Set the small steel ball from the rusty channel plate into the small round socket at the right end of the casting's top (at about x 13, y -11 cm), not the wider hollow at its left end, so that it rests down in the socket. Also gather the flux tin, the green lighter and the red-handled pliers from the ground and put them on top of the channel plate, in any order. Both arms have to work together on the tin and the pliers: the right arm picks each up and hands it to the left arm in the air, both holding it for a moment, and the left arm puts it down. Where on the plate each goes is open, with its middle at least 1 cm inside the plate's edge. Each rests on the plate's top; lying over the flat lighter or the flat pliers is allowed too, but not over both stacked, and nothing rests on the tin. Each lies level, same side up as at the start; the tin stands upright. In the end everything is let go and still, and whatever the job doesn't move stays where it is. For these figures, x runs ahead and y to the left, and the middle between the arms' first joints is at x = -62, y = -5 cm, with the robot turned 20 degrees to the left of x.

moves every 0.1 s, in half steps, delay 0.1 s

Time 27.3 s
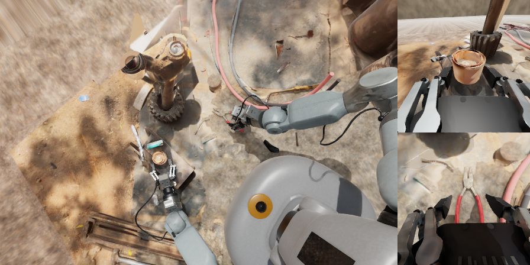C585 R541816295454587517539503592074e641687296 L460800248469533589595505531073e531716132

R485540511 L508486486502500499507
R490530510 L512476472
R494522506 L512466465
R497514506 L523454459497508502476
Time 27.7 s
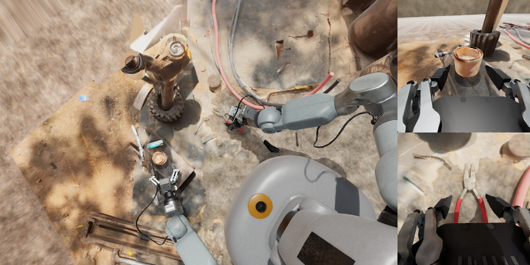C585 R539822296454587517539503592074e637691294 L462798242470534589595504531079e533714124

R495512503 L530446460494516501476
R498506504500500500460 L531442473492524502481
R498502501500500500460 L533450486487530501493
R499476498500492500460 L531456494487532501500
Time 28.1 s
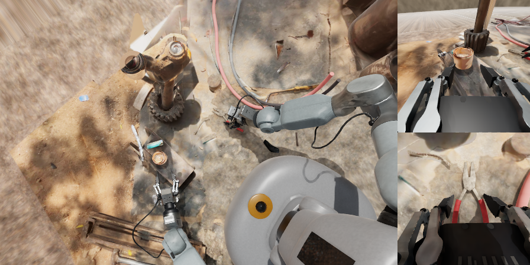C585 R538823297454587517539503592056e636692294 L467792234481541589598505519056e532711112

R499454491500484500473 L529456497487532501500
R486414483501468502475 L529462497485530502500
R470390471500454504475 L527462498485530502500
R451394454500448504475 L530462499487532501500
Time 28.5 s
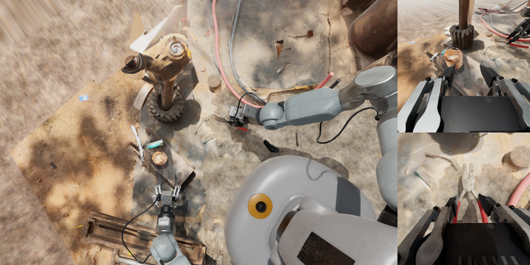C585 R538810293452588507518503598046e638684299 L474786231503553585600505494056e523704105

R442412443500446504490e490466527 L527462498487532501500
R430432430500444504490e471486517 L525466495485530502500
R426444432500444504490 L526466497485530502500
R421448430500444504490 L524470498488526500500
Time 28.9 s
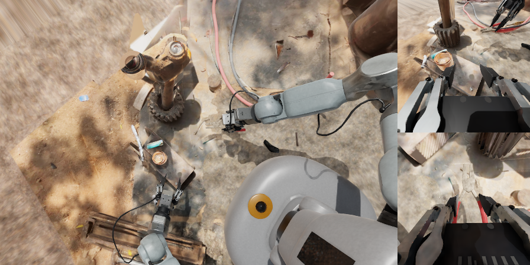C585 R526797280452587487478502597046e634678304 L480781228521562575596502472056e515699105

R423450431500446504490 L520472498491522501500
R421456430502446503490 L515482498491516501500
R419462427502444503490 L510484501494512501500
R416470422499444503490 L507488505498506501500
